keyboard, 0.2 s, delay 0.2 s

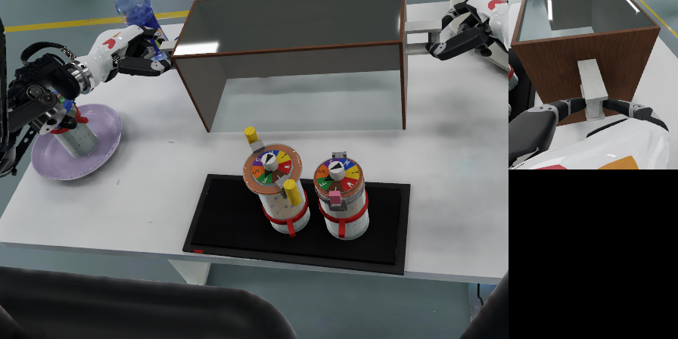R 128 533 598, -79 51 34, 40 1 92, 15, tips -8 113 203, -9 153 206, -16 119 145, -37 124 145, -55 128 144. L -284 534 681, 86 50 1, -2 2 100, 15, tips -17 125 183, -10 170 182, 1 134 131, 21 141 129, 39 150 128. Camera 715, -20 77 60, 97 25 0

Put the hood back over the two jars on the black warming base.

R> a2 r47 s6 x15 L> a1 r46 s6 x15
